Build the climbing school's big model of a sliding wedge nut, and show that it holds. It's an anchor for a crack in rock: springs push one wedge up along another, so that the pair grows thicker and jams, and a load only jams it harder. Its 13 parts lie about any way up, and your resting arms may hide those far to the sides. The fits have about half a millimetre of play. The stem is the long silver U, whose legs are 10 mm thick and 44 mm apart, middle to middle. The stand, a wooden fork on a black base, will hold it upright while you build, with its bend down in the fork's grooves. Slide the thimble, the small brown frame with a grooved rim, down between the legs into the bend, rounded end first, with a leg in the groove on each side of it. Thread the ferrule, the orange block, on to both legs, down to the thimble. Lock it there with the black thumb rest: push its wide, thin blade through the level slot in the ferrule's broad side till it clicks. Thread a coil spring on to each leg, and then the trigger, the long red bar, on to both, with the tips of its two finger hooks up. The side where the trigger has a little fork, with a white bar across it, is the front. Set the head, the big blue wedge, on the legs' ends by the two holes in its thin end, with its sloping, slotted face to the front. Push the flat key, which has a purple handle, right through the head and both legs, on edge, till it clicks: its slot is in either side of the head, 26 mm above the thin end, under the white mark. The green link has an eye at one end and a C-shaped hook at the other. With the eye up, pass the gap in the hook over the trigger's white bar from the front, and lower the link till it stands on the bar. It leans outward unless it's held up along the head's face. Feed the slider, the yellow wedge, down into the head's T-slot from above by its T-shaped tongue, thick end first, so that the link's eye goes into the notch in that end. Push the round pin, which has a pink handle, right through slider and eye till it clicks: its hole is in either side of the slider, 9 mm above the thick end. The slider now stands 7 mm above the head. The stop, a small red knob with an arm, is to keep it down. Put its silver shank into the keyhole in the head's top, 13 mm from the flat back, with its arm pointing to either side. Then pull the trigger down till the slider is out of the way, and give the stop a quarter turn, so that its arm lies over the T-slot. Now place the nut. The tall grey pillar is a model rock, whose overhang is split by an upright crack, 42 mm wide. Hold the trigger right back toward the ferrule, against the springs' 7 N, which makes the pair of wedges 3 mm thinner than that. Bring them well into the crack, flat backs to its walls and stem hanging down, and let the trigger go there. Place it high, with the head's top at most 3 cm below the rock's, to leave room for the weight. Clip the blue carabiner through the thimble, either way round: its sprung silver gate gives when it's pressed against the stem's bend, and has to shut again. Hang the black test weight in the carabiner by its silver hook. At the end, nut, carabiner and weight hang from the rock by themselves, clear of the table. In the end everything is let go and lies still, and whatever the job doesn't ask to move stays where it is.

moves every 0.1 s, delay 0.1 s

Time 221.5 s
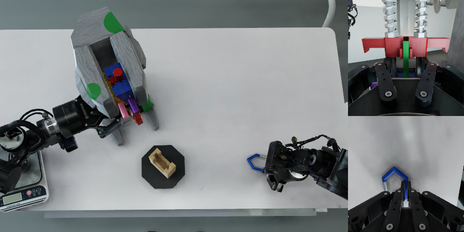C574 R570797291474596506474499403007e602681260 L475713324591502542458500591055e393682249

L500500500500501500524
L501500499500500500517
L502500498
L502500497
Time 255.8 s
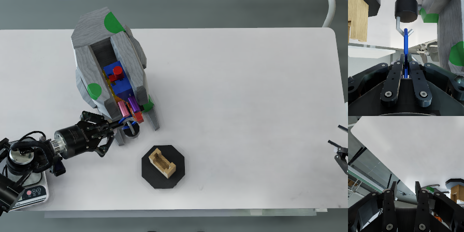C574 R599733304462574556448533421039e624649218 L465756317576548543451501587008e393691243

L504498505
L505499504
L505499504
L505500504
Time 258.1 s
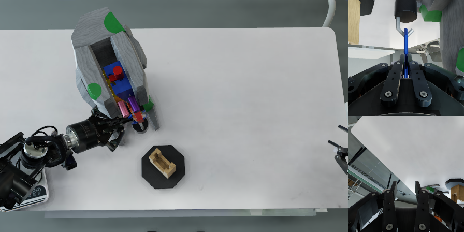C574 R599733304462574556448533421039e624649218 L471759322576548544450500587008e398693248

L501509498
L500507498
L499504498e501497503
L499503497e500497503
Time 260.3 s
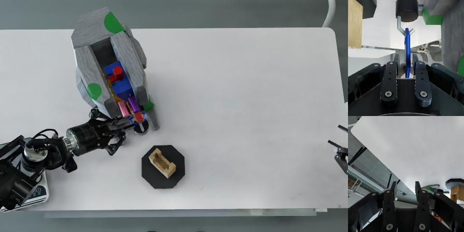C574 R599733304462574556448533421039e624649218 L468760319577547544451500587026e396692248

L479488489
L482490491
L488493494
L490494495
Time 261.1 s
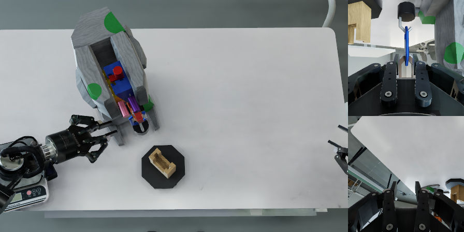C574 R599733304462574556448533421039e624649218 L459754314577547544450500587026e390685242

L494495498
L494495498
L496497498
L498498499
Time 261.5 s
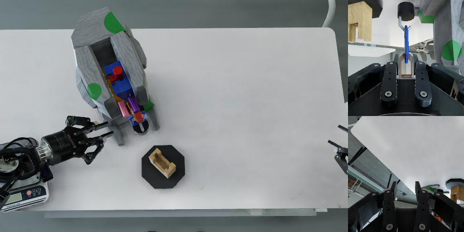C574 R599733304462574556448533421039e624649218 L457753313577547544450500587026e389683242

L500499499
hold
hold
hold
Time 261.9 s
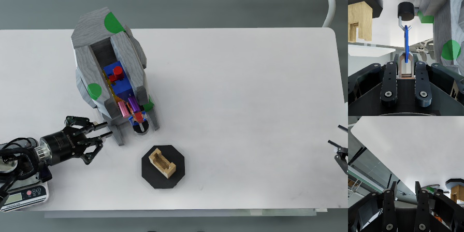C574 R599733304462574556448533421039e624649218 L457753313577547544450500587026e389683241

hold
hold
hold
hold
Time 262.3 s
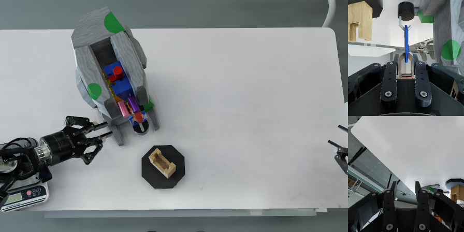C574 R599733304462574556448533421039e624649218 L457753313577547544450500587026e389683241

hold
hold
hold
hold
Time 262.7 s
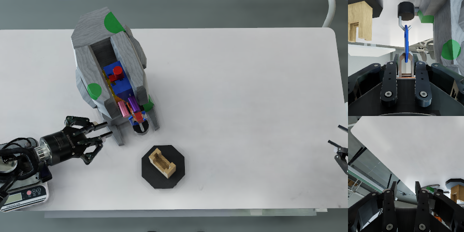C574 R599733304462574556448533421039e624649218 L457753313577547544450500587026e389683241

hold
hold
hold
hold
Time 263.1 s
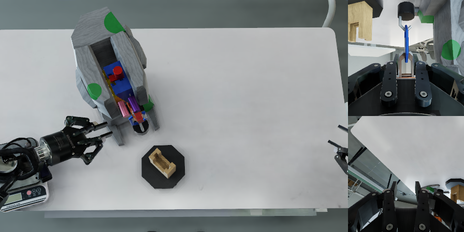C574 R599733304462574556448533421039e624649218 L457753313577547544450500587026e389683241

done
